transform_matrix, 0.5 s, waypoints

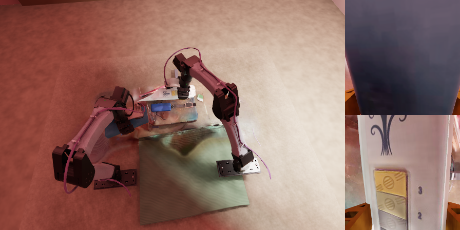R 420 -55 90, 2 24 -97, 100 0 2, 63. L 249 232 130, 20 -2 -98, -93 -32 -19, 81. Camera -161 27 948, 46 -3 -89, -9 -100 -2
right matrix: -0.003 1.000 0.016 0.420 0.972 -0.001 0.236 -0.055 0.236 0.016 -0.972 0.090; gripper: 0.063
left matrix: 0.310 -0.929 0.203 0.249 -0.947 -0.320 -0.016 0.232 0.080 -0.188 -0.979 0.130; gripper: 0.081

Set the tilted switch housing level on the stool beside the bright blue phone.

right matrix: -0.001 1.000 0.010 0.419 0.973 -0.001 0.229 -0.056 0.229 0.010 -0.973 0.088; gripper: 0.075
left matrix: 0.310 -0.928 0.204 0.249 -0.947 -0.320 -0.016 0.232 0.081 -0.189 -0.979 0.131; gripper: 0.060
